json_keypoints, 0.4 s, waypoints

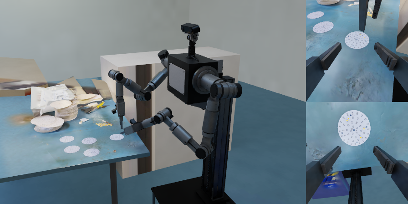R 490 -114 78, 0 0 -100, -16 -99 0, 60. L 481 -27 71, 36 -77 -52, -91 -42 -1, 60. Base. Camera 883 1516 837, -33 -88 -34, -94 35 0
{"right": {"points": [490.6, -114.0, 198.1, 496.9, -74.4, 78.1, 483.8, -153.0, 78.0]}, "left": {"points": [438.3, 65.8, 133.4, 445.0, -43.7, 70.5, 517.6, -10.4, 71.0]}, "base": [0.0, 0.0, 0.000]}

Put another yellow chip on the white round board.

{"done": true}
